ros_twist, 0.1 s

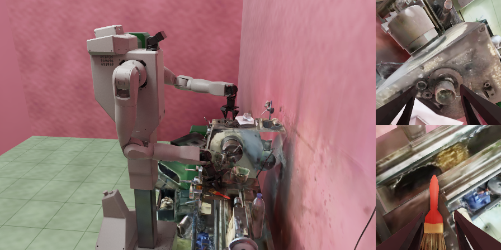R 504 -126 66, 45 -27 -85, -51 -86 1, 45. L 563 361 358, -2 -2 -100, -84 54 1, 66. Base. Head 5 60. Camera 499 -1634 1024, -11 93 -34, 99 12 0

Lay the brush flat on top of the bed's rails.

right_twist: {linear: {x: 0.019, y: -0.016, z: 0.010}, angular: {x: -0.03, y: -0.05, z: -0.01}}
right_gripper: {position: 0.045}
left_twist: {linear: {x: 0.035, y: 0.099, z: -0.006}, angular: {x: 0.01, y: -0.07, z: -0.18}}
left_gripper: {position: 0.068}
cmd_vel: {linear: {x: 0.000, y: 0.000}, angular: {z: 0.00}}
head: {pan: 0.00, tilt: 0.00}
